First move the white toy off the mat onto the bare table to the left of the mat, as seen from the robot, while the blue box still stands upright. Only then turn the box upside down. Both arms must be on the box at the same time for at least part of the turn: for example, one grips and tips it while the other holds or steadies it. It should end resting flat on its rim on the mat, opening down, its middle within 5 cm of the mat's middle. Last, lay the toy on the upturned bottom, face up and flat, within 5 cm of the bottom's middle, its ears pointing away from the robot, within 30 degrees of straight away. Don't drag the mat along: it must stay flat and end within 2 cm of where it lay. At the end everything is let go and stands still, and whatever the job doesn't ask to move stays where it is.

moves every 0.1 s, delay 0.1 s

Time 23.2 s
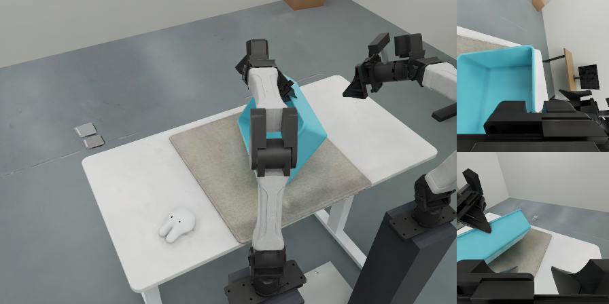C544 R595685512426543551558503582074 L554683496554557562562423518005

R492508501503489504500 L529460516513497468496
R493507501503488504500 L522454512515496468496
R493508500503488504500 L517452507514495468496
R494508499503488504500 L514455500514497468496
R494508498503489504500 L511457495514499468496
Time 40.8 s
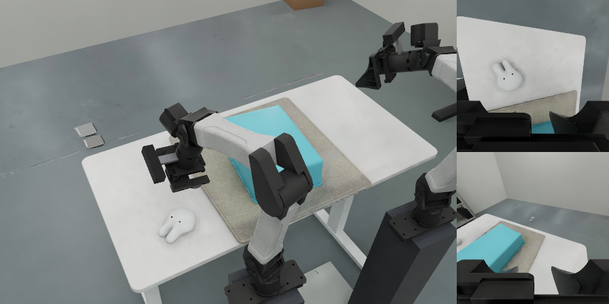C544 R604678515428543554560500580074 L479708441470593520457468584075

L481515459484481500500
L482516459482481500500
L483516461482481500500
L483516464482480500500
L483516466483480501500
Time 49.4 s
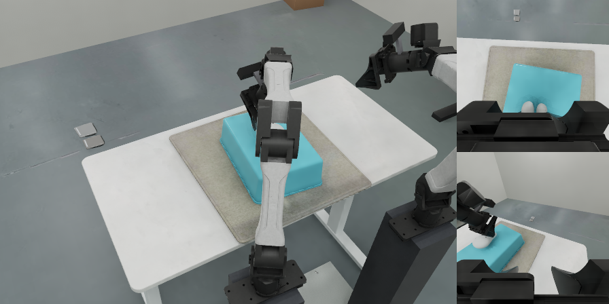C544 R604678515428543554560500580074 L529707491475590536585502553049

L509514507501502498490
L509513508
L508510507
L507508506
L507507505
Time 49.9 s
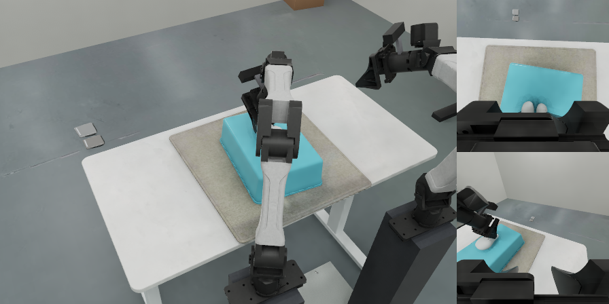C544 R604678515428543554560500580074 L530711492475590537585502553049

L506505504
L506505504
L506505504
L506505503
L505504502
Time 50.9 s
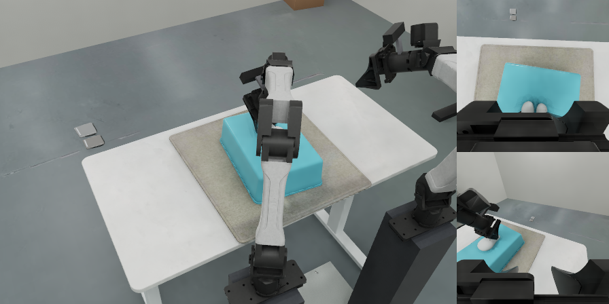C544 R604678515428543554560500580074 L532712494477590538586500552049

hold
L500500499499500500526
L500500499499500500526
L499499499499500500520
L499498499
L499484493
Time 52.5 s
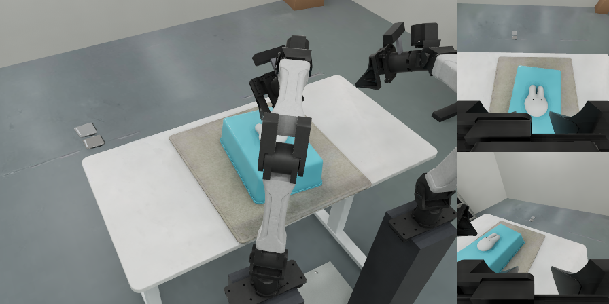C544 R604678515428543554560500580074 L535687480473581553588498548075

L491500498500497503500
L492499498500497502500
L494497499
L497497499
L499498499
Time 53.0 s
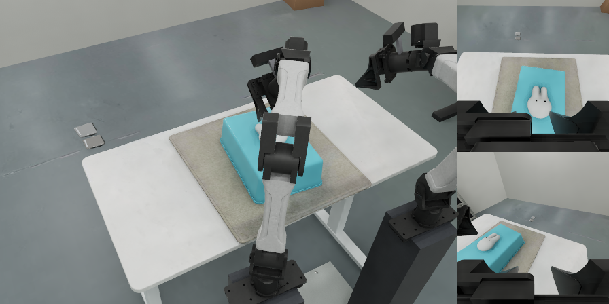C544 R604678515428543554560500580074 L533687480469580551586501551075

L500498499
L501498499
L501498499
L501498499
L501498500
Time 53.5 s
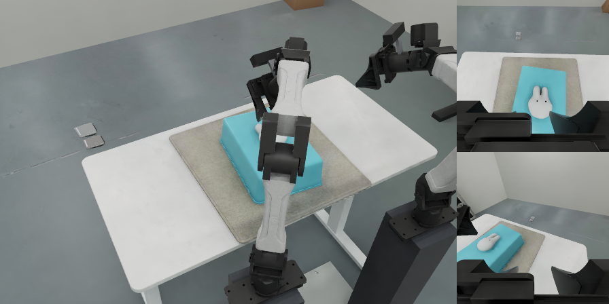C544 R604678515428543554560500580074 L533687480469580551586501551075

L501498500
L501498500
L501498500
L501498500
L501498500
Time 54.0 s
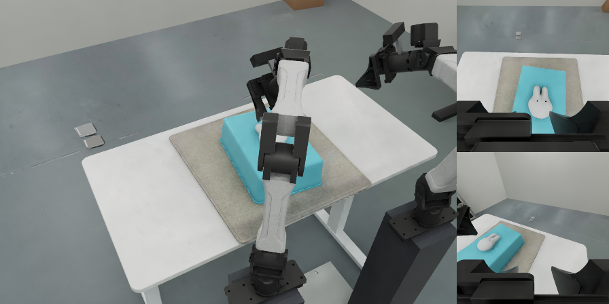C544 R604678515428543554560500580074 L533688479469580551586501551075

L501498500
L501498500
L501498500
L501498500
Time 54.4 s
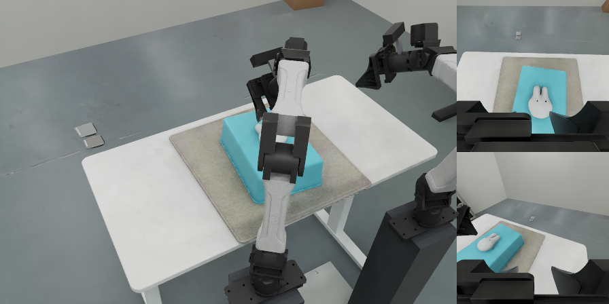C544 R604678515428543554560500580074 L533688479469580551586501551075

L501498500
L501498500
done
